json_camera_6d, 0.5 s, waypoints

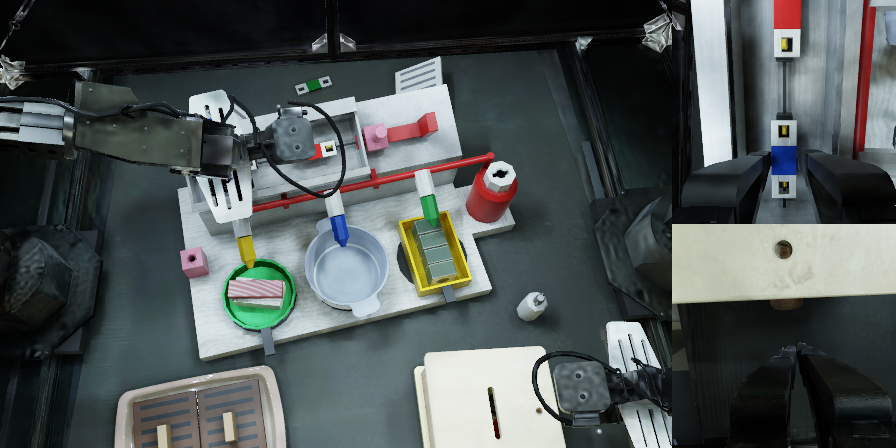R 305 222 687, -26 42 87, -4 -90 43, 0. L -137 -78 751, 5 -1 100, 22 98 0, 20. Camera 805, -2 -42 -91
{"right": {"position": [0.305, 0.222, 0.687], "rotation": [-0.965, -0.077, -0.250, -0.037, -0.904, 0.425], "gripper": 0.000}, "left": {"position": [-0.137, -0.078, 0.751], "rotation": [0.974, -0.218, -0.053, 0.219, 0.976, 0.001], "gripper": 0.020}}

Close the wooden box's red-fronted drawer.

{"right": {"position": [0.314, 0.224, 0.690], "rotation": [-0.966, -0.043, -0.256, -0.068, -0.910, 0.410], "gripper": 0.000}, "left": {"position": [-0.137, -0.078, 0.763], "rotation": [0.975, -0.216, -0.051, 0.217, 0.976, 0.006], "gripper": 0.000}}
